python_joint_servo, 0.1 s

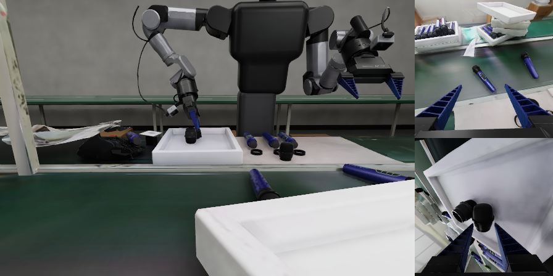R joints -12 -94 86 -130 61 38 146, 185 -300 58, 58 19 -79, -81 11 -57, 51. L joints -8 8 8 -137 14 84 91, 438 228 219, 79 -10 -60, -12 -99 1, 103. Camera 1073 -229 262, -97 -3 -26, -3 100 0
right.servo_j([-0.202, -1.645, 1.505, -2.269, 1.057, 0.666, 2.541])
right.gripper.move(0.051)
left.servo_j([-0.139, 0.142, 0.133, -2.390, 0.236, 1.470, 1.596])
left.gripper.move(0.103)

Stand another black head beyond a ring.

right.servo_j([-0.120, -1.625, 1.393, -2.252, 1.029, 0.633, 2.505])
